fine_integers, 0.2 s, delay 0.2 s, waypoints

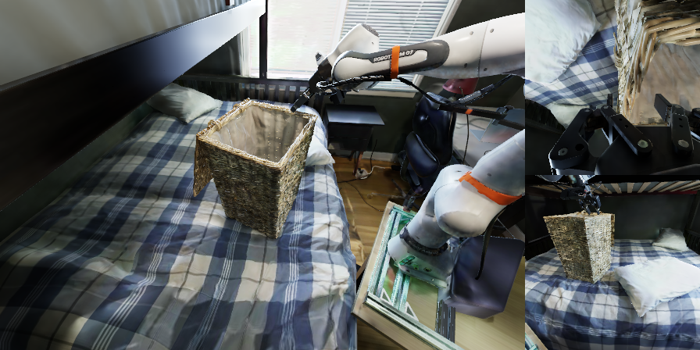R 602 -95 518, 58 7 -81, -12 99 1, 60. Camera 236 659 906, 42 -60 -68, -82 -58 0
60181,-9528,51818,-1457,25177,556,6005

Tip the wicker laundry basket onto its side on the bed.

60998,-9403,49683,-1675,25106,502,5959
